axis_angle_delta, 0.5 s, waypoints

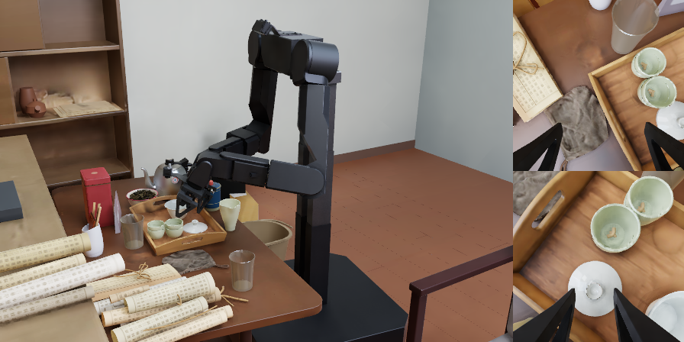R 463 4 81, 39 36 -85, 66 -75 -1, 39. L 539 156 160, 47 -17 -87, -34 -94 0, 83. Base. Camera 846 1667 838, -33 -88 -34, -94 35 0

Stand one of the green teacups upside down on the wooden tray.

right position: 0.0 -0.2 4.2; rotation: 0.79 -0.47 0.39 19.2; gripper: 5.2
left position: 0.0 -0.1 0.0; rotation: 0.67 -0.17 -0.72 0.1; gripper: 8.2
base: 0.0 0.0 0.0
